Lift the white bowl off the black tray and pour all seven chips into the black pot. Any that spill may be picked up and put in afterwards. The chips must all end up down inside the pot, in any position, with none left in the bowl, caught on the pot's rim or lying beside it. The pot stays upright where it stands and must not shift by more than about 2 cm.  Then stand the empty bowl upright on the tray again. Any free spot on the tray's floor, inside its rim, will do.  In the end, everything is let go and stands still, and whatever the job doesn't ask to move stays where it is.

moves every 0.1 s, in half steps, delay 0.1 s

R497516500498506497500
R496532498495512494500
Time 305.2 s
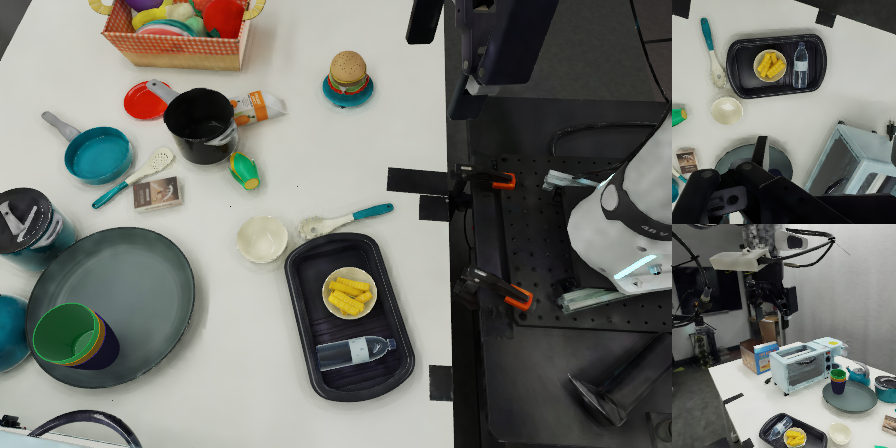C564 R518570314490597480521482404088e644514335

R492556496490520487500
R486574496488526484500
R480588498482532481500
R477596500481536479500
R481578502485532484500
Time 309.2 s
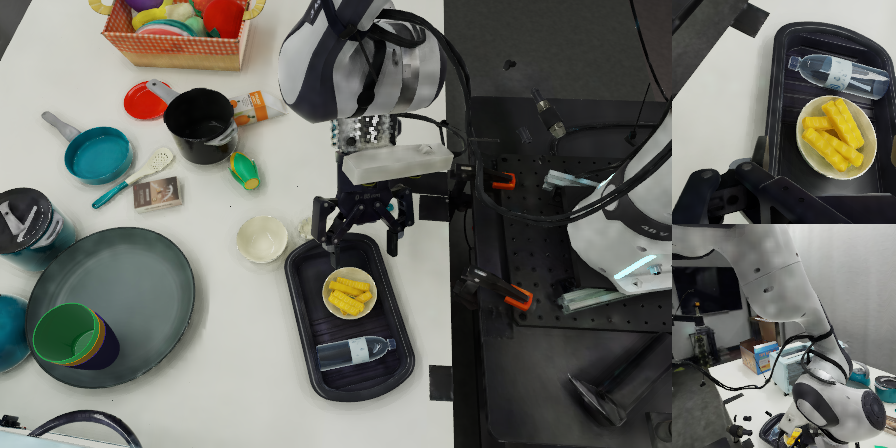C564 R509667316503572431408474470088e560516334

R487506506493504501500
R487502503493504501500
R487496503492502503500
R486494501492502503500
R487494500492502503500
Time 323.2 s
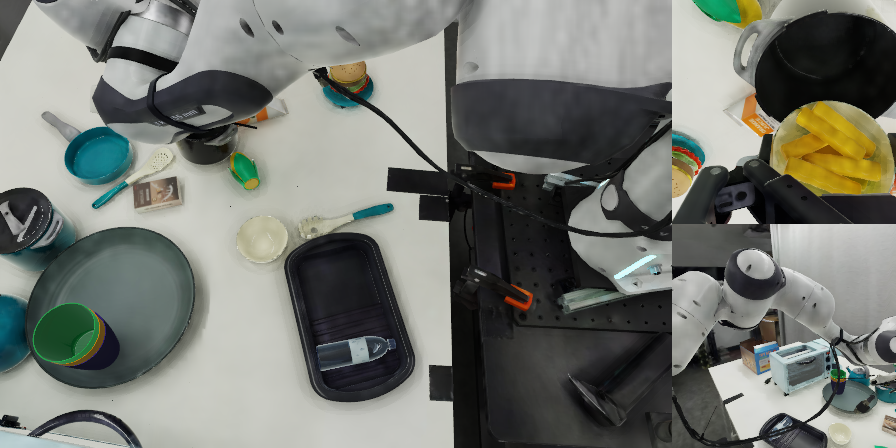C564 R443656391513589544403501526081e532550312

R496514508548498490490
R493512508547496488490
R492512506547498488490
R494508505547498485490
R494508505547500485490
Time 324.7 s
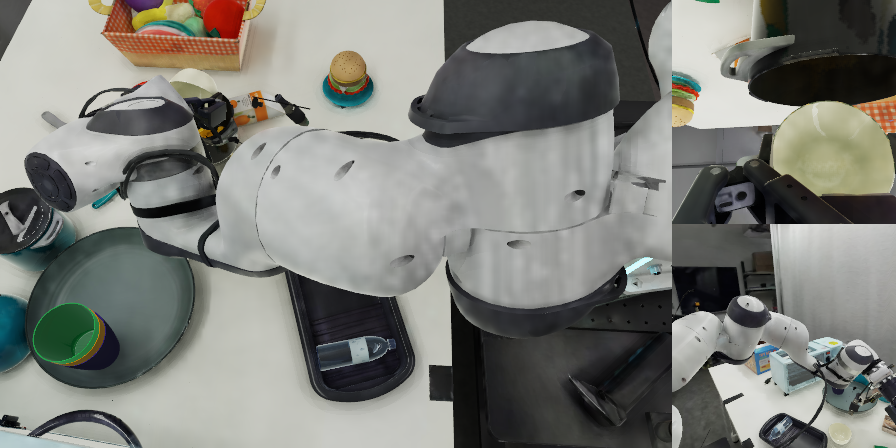C564 R442655390520553582403499525081e531573294

R498510504
R498506504
hold
hold
R501502494
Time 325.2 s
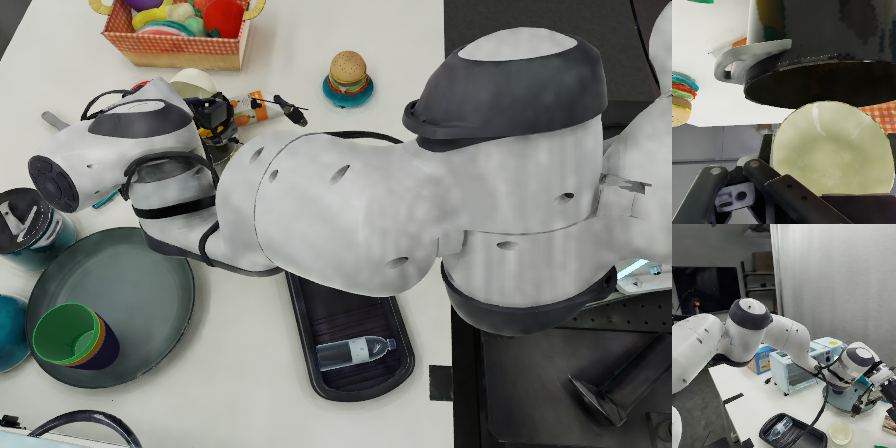C564 R441656392520552583403499525081e531575294

R502502493
R503502495
R503500498
hold
hold
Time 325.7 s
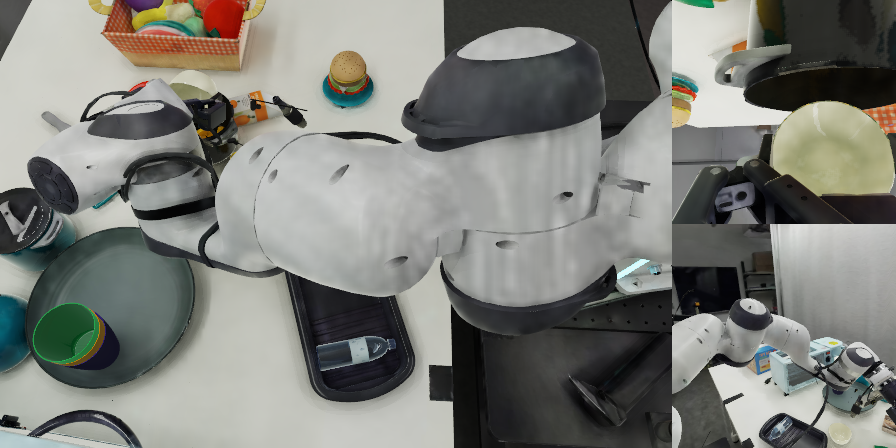C564 R441657391520553583403500524081e531575295

hold
hold
hold
hold
hold
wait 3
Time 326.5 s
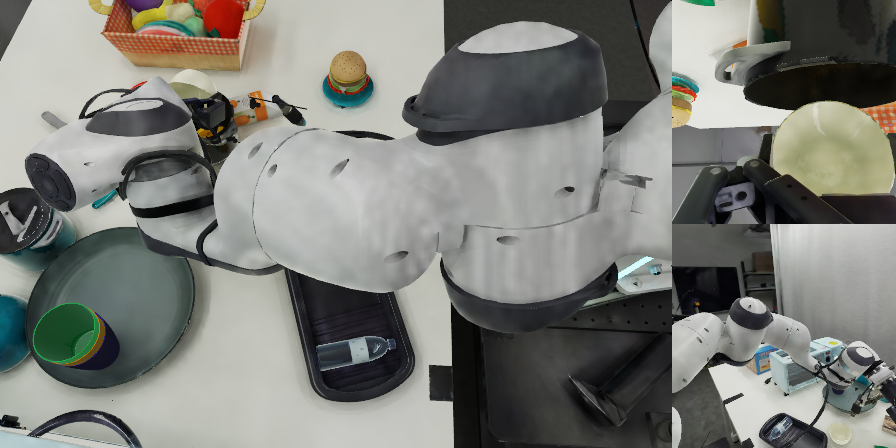C564 R442657391521553582403500524081e531574295

hold
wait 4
R502492493490498503490
R504484489478498505490
R513476472463498509490
R524472456452498513490
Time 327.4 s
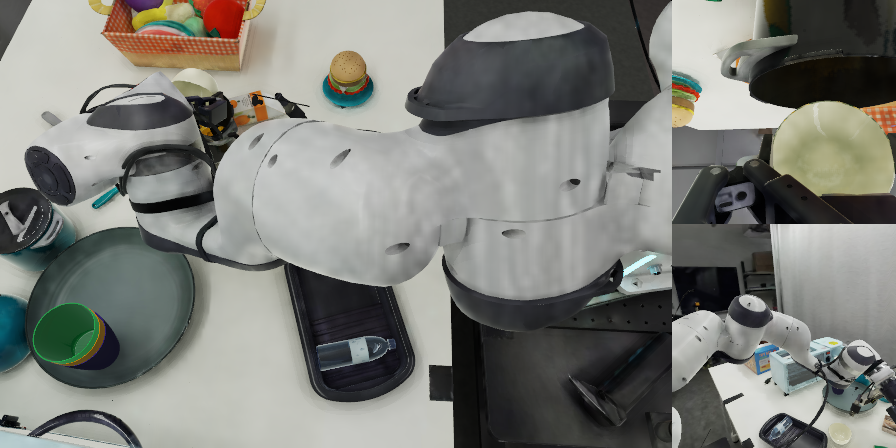C564 R442655391520557579403501524081e532568295

R540476435444498516490
R553480419441498516490
R550490427454498513490
R555496421459498512490
R559502420459498512490
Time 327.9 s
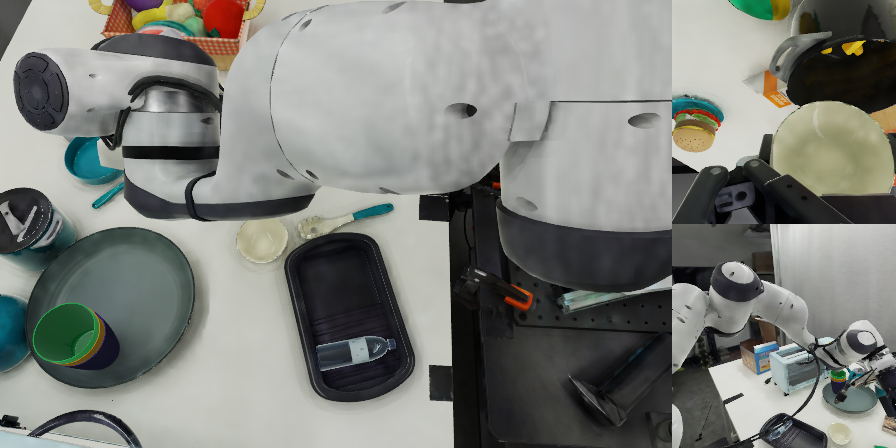C564 R448650380515578560403502523081e538549297

R556504425462500513490
R560502424462500513490
R561500423462500513490
R560500424462500513490
R561500423462502513490
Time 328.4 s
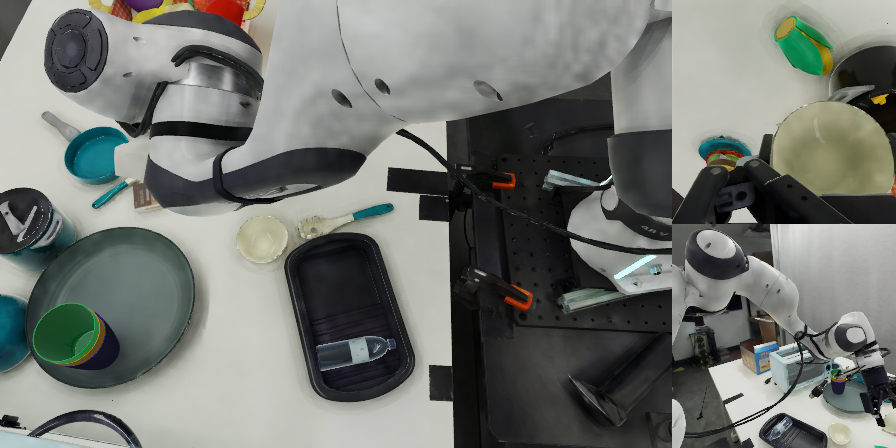C564 R458650366511590543402502520081e548534299

R563502422460502514490
R560502427463504514490
R561504426463504514490
R561504426463504514490
R559506430464504513490
